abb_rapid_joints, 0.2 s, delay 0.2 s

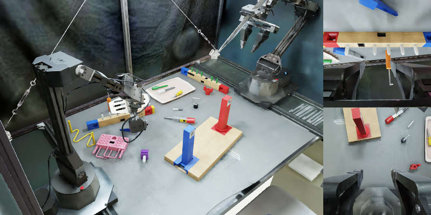R joints -1 -51 28 0 85 0, -1 -287 302, 0 44 -90, 100 1 0, 40. L joints 13 2 42 64 44 70, 218 155 93, 68 -16 -71, 24 97 1, 43. Camera -573 586 755, 63 -49 -60, -62 -79 0
T_ROB_R: MoveAbsJ [-0.7,-50.7,28.4,0.2,84.7,0.0], vmax, fine, tool0;
T_ROB_R: g_MoveTo 40.2;
T_ROB_L: MoveAbsJ [13.4,1.6,42.4,63.9,43.6,69.7], vmax, fine, tool0;
T_ROB_L: g_MoveTo 43.1;

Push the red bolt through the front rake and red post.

T_ROB_R: g_MoveTo 39.9;
T_ROB_L: MoveAbsJ [16.8,-2.9,38.2,52.6,48.2,68.3], vmax, fine, tool0;
T_ROB_L: g_MoveTo 44.0;
